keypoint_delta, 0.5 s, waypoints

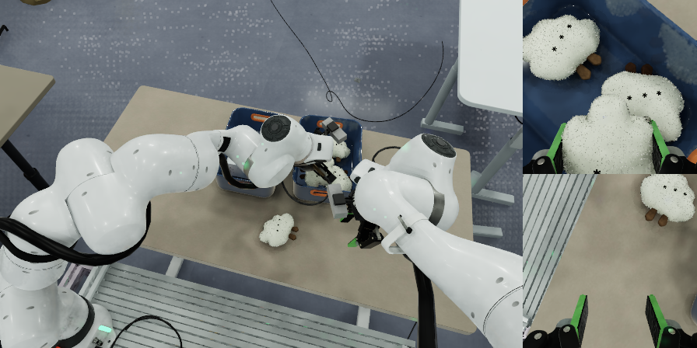R 216 866 417, -33 94 -5, -15 0 99, 64. L 182 949 667, 44 85 30, 58 -1 -81, 78. Camera 1016, 0 83 56, 100 0 0

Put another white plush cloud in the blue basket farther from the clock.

R501499500503501475494500526 L499490500507499490494500508
